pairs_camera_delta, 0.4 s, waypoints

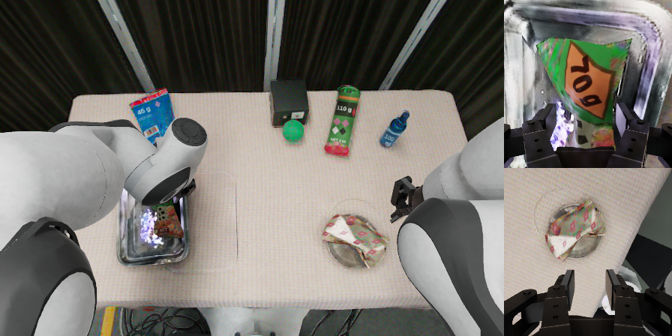R 273 104 584, -1 42 91, 42 83 -38, 30. L -236 83 875, -37 46 81, 89 -7 45, 56. Camera 879, 1 -39 -92

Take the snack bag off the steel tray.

R: grip=+1 | L: position x=+0 y=-3 z=+8 rotation rx=+0.4 ry=-0.8 rz=+0.3 grip=-1
